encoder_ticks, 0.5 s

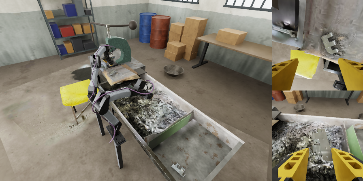R joints 6 70 55 -21 -2 -1, 371 -203 336, 81 13 -58, 15 -99 -1, 52. L joints 42 127 137 -87 0 30, 344 559 311, 17 15 -97, 22 -97 -11, 93. Camera -211 -860 1067, 44 65 -62, 83 -56 0
2122,2840,2674,1812,2028,2038,52,2525,3488,3604,1057,2048,2387,93

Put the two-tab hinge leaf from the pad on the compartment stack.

1756,2898,2702,1676,1976,2040,47,2525,3488,3604,1057,2048,2387,93
